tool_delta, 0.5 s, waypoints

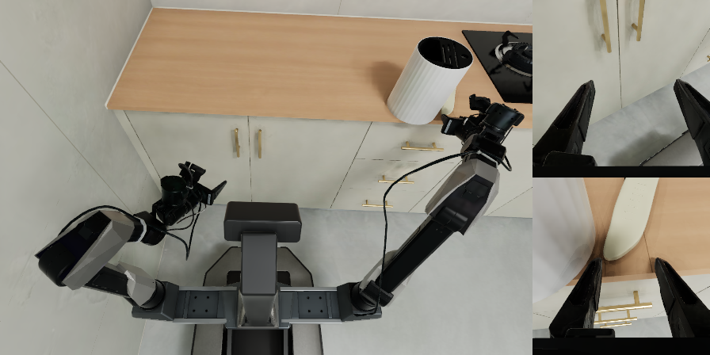R 590 616 623, 12 40 91, 99 -1 -13, 51. L -143 725 461, 48 34 81, 86 -1 -51, 74. Camera 836, 2 84 54, 100 -3 0

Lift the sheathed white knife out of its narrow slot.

R500514521498500502499 L500500500500500500501
